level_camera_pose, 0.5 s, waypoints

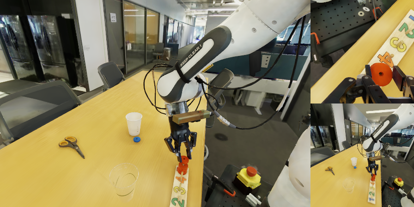R 133 448 445, 19 87 -46, -92 0 -39, 37. Camera 532, 2 44 90, 100 -4 0
R533612361519587454408500461037

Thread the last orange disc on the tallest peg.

R533612361520587454408500461001
